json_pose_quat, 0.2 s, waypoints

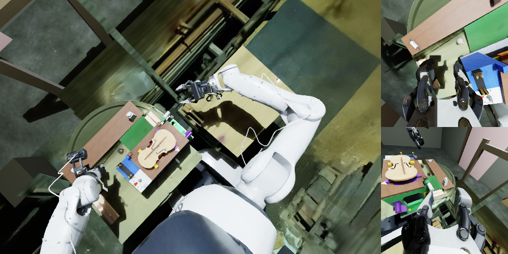R 420 -284 293, 50 85 -18, 86 -47 18, 50. L 479 207 245, 37 -4 -93, -43 -89 -14, 44. Camera 231 -151 1132, 7 -8 -99, -73 -68 0
{"right": {"position": [0.420, -0.284, 0.293], "rotation": [0.267, -0.628, -0.440, -0.583], "gripper": 0.050}, "left": {"position": [0.479, 0.207, 0.245], "rotation": [0.027, -0.954, 0.230, -0.189], "gripper": 0.044}}

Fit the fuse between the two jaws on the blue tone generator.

{"right": {"rotation": [0.267, -0.628, -0.441, -0.583]}, "left": {"position": [0.492, 0.231, 0.230], "rotation": [0.029, -0.963, 0.178, -0.200]}}
